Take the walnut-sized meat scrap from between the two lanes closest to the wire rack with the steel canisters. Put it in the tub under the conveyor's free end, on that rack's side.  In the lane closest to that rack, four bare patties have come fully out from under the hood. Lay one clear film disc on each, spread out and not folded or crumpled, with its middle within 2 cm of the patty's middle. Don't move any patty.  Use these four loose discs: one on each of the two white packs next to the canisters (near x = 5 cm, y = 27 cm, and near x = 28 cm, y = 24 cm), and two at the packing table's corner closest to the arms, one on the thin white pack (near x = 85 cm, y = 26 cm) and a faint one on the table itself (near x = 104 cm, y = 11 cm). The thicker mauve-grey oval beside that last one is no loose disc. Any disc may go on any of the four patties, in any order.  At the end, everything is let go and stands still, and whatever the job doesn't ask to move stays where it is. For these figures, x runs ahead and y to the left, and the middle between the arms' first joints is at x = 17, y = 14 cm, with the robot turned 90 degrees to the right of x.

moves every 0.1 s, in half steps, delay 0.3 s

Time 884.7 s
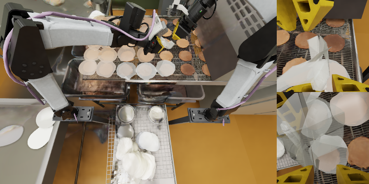C569 R544587358449585489522526594023 L532592349589544508510497401008

R496516494
R498516494
R500512494
R502508492
R504504492
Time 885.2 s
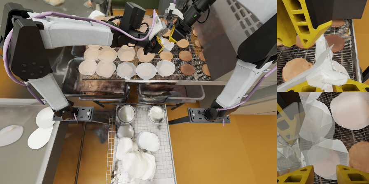C569 R541591358449585488521526594023 L532592349590544508510497401008

R504504492
R504504492
R504504492
R504500494
R502494496
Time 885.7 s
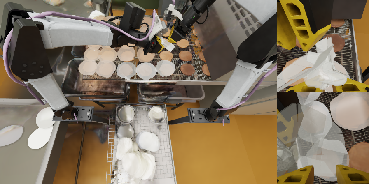C569 R541592358449585488521526594023 L532592349590544508510497401008

R502492498
R502494498
hold
hold
hold
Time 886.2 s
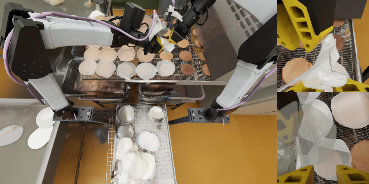C569 R541593357449585488523527593023 L532592349589544508510497401008

hold
hold
hold
hold
hold
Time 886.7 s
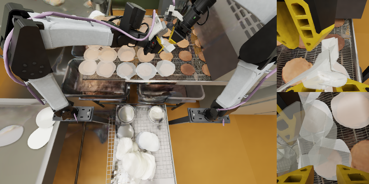C569 R541592357449585488523527593023 L532592349589544508510497401008

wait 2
R506492500
R512484501
R518472501
R520460503
R514458499506498502500
R512464493508500502500
R510472497508500502500
R510476499506500502500
